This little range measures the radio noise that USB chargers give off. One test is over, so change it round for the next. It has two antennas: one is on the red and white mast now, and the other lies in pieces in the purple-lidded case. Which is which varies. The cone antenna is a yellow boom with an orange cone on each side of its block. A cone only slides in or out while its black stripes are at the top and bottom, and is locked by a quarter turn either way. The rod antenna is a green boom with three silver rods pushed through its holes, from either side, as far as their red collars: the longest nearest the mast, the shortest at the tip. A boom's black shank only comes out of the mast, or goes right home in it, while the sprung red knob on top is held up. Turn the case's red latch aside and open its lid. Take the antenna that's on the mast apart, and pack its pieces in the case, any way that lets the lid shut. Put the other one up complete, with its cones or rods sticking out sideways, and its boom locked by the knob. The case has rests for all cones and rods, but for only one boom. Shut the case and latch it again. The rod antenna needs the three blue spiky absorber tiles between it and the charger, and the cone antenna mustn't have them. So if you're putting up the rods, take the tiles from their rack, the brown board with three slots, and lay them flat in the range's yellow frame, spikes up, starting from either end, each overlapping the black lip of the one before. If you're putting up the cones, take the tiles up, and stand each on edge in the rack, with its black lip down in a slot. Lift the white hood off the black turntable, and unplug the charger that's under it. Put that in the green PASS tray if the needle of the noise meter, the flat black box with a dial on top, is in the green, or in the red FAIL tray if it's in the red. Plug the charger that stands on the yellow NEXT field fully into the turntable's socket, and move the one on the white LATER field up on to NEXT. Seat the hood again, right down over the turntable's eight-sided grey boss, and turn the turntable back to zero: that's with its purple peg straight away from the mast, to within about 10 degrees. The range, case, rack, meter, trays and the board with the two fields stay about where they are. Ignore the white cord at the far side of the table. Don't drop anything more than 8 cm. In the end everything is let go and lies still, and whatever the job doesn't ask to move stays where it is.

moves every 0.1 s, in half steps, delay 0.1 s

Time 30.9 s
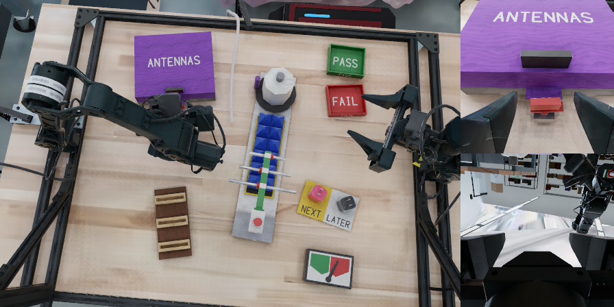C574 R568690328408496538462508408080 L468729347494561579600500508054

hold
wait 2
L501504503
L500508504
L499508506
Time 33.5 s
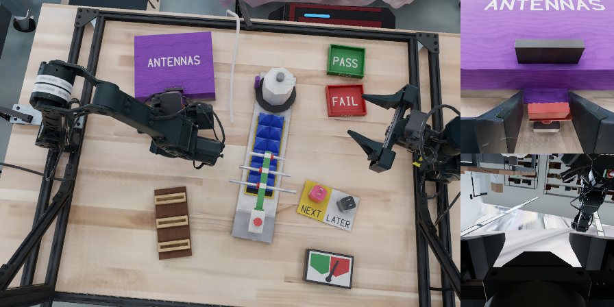C574 R568690328408496538462508408080 L468735351493561579600501507040

L501500498500500500505
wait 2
L499472502496500500500
L499442502491500499500
L499428506489500498500
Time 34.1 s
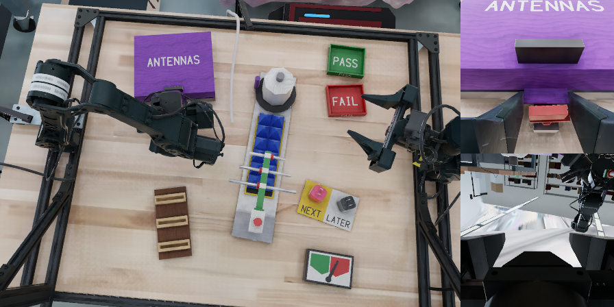C574 R568690328408496538462508408080 L468734350493562578600501508040

L498428511489500498500
L497430517489500498500
L498432522491500499500
L498434531491500499500
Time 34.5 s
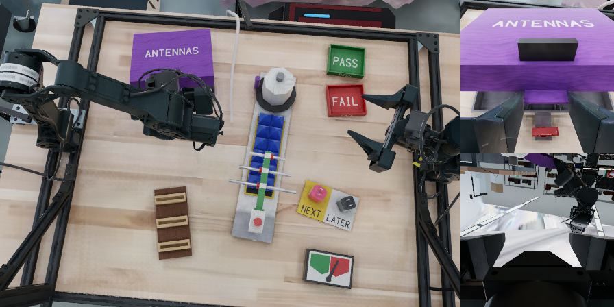C574 R568690328408496538462508408080 L468718353493569572600501508040

L497436533489500498500
L495438539489500498500
L495442544491500499500
L495446546491500499500
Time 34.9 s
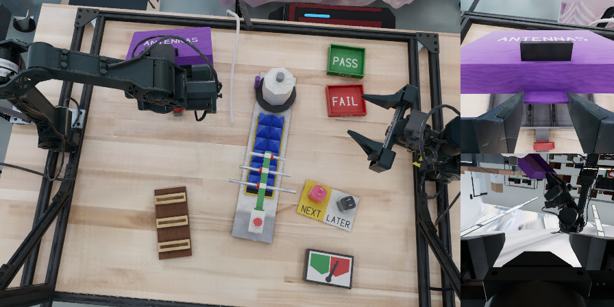C574 R568690328408496538462508408080 L467706360493574567600502508040

L495448551491500499500
L495452555491500499500
L494456557491500499500
L495470546494500499500
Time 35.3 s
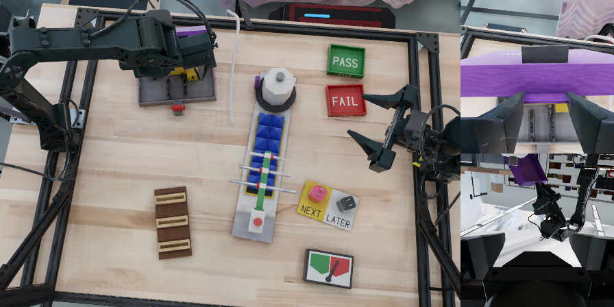C574 R568690328408496538462508408080 L467696370493579562600502508040

L498480534494500499500
L498484527
L498486527496500500500
L499486525
